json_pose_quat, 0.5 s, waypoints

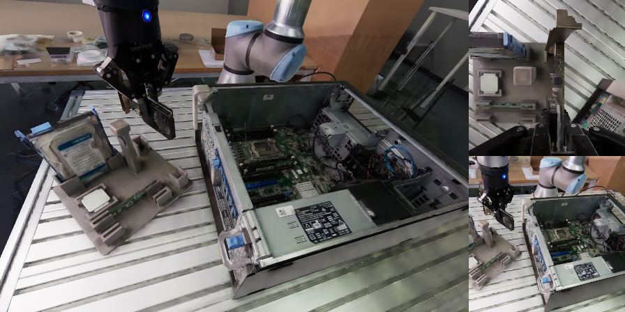R 297 343 196, -1 -1 -100, -82 -57 1, 16. Camera 267 688 414, -28 -64 -72, -95 29 12
{"arm": {"position": [0.297, 0.343, 0.196], "rotation": [0.005, 0.887, -0.462, -0.001], "gripper": 0.016}}

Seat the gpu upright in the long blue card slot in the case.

{"arm": {"position": [0.195, 0.384, 0.286], "rotation": [0.009, 0.958, -0.288, 0.005], "gripper": 0.000}}
